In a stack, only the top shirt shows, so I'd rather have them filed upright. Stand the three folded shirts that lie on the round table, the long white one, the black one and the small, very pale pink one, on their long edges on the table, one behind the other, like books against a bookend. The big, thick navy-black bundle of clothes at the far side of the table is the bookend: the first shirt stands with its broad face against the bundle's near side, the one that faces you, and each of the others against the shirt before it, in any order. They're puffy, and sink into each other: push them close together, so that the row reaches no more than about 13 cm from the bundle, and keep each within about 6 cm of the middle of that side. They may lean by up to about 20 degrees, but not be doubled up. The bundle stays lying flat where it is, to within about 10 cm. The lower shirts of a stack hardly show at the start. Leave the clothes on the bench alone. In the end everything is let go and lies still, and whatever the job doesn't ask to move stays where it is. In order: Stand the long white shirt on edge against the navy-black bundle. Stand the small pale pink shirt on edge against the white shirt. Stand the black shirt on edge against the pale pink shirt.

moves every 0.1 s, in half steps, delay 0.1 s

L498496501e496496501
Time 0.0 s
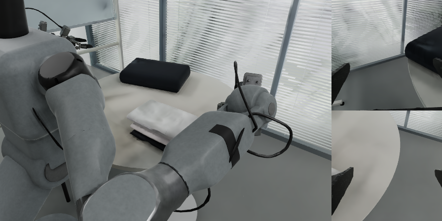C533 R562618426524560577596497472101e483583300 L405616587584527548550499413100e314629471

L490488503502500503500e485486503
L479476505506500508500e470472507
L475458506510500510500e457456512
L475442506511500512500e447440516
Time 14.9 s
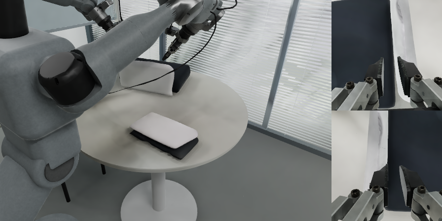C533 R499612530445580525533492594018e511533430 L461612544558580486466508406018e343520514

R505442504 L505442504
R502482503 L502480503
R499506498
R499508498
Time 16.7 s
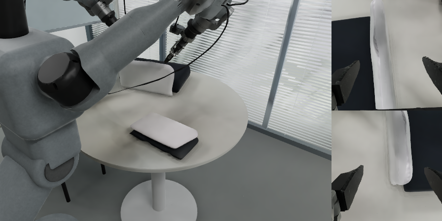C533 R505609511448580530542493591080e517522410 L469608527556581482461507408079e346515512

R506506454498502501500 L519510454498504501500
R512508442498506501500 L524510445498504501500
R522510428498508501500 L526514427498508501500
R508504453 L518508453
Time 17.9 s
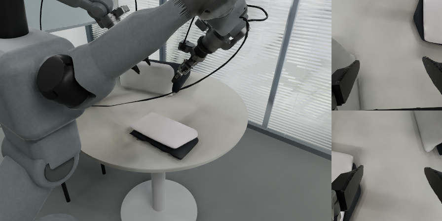C533 R512615478451581533552497585080e521517378 L482614496552581475452504412079e360512512

R508506457500504500500 L517508455498506501500
R513506443500506500500 L523510444
R518510430498508501500 L527514428500506503500
R510504456 L515510452500506503500
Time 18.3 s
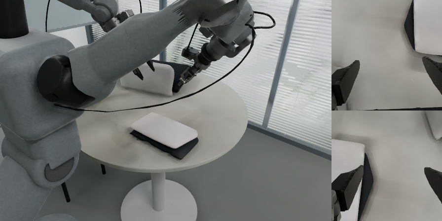C533 R515617466453581534556498583080e521519366 L486617484550582473449502414079e368511511

R510504456500504500500 L517508455498506501500
R514506441500506500500 L524510445498506501500
R515510432498508501500 L526510434498508501500
R507506455e491502464 L517508455
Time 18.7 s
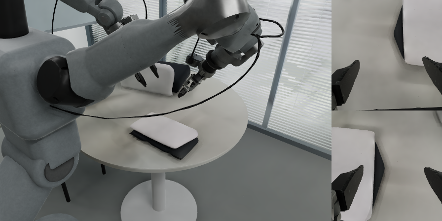C533 R518619456454581536559499580080e520520357 L490618475549582470446501416079e374511511

R507502465500502500500e490500473 L514506465
R508502467500502500500 L516506464498502501500
R508504467500504500500 L512506462
R506502474 L512506472500504500500
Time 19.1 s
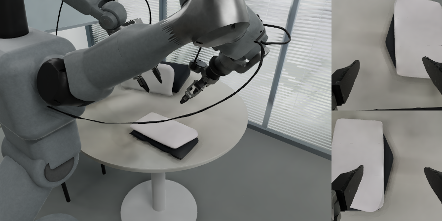C533 R520620449455581536561499579080e518521350 L493620468547582469444501417079e380511510

R505500479 L509504479
R504500482500502500500 L509502481
R503500483 L510500483
R504500485 L507502483497502500500e509512506
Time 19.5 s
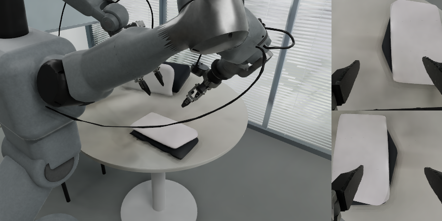C533 R520621446455582537562499578080e517522346 L494620465547582469444501417079e382511510

R502500486 L507502483e509512509
R502502486500502500500 L508502487
R501500492 L507500493
Re498494504 L505500496
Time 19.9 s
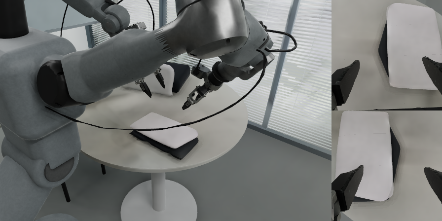C533 R521621443455582537563500577080e516523344 L495621463547582468443500418079e383512510

Re499492506 L503498498
L503498498
hold
hold
